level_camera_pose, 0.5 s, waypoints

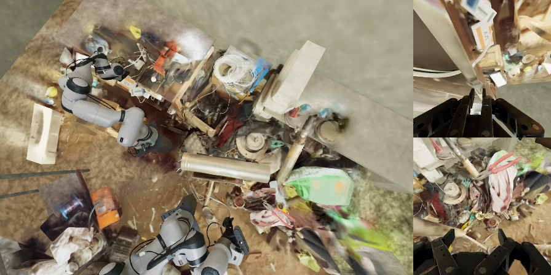R 162 1003 -359, 44 88 19, 40 -1 -91, 89. L -820 1374 832, -51 70 50, -70 0 -71, 20. Camera 1394, 0 99 14, 100 0 0
R540751160544588519540499409089 L295843458449570550430500429020

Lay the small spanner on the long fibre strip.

L295844459448569550430500428000
